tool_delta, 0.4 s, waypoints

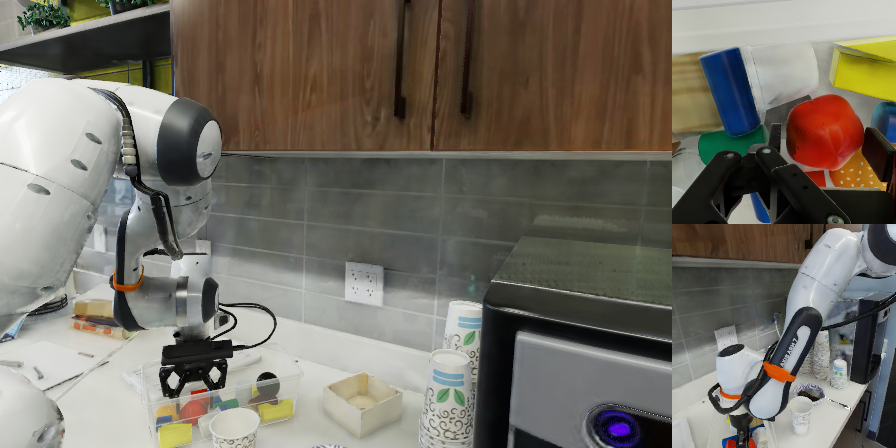R -297 517 844, 2 100 -1, -94 1 -34, 64. Camera 559, 0 12 99, 100 -3 0

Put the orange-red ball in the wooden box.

R501501514500500500501
